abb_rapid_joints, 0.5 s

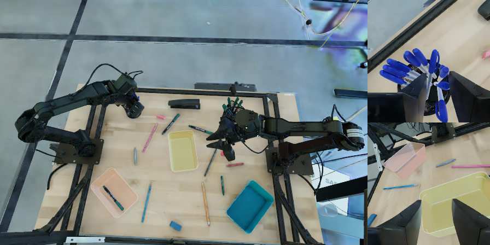R joints -7 63 40 -6 -15 12, 3 -105 216, -14 87 -48, 95 -2 -31, 28. L joints 40 71 53 -44 -13 -6, 219 252 158, 47 -20 -86, -62 -77 -16, 21. Camera -298 -6 1039, 42 1 -91, 5 -100 1
T_ROB_R: MoveAbsJ [-6.6,62.7,40.0,-6.4,-14.9,12.3], vmax, fine, tool0;
T_ROB_R: g_MoveTo 27.7;
T_ROB_L: MoveAbsJ [40.3,71.2,53.2,-43.7,-13.4,-5.6], vmax, fine, tool0;
T_ROB_L: g_MoveTo 21.0;

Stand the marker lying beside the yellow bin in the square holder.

T_ROB_R: g_MoveTo 28.4;
T_ROB_L: MoveAbsJ [40.3,71.1,55.0,-45.6,-13.4,-5.7], vmax, fine, tool0;
T_ROB_L: g_MoveTo 26.5;
